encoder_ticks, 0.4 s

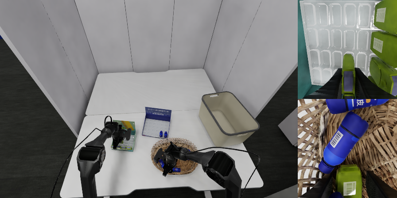R joints 44 113 -62 -4 46 -7, 241 -76 37, 0 -3 -100, 82 -57 1, 43. L joints -7 121 -83 0 48 90, 431 244 56, 14 -2 -99, -98 16 -14, 14. Camera -90 43 994, 70 -1 -72, -5 -100 -3
2547,3334,1338,2008,2575,1968,43,1965,3427,1101,2043,2599,3070,14

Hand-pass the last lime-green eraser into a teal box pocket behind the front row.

2542,3334,1337,2016,2567,1961,43,1965,3426,1102,2043,2598,3069,0
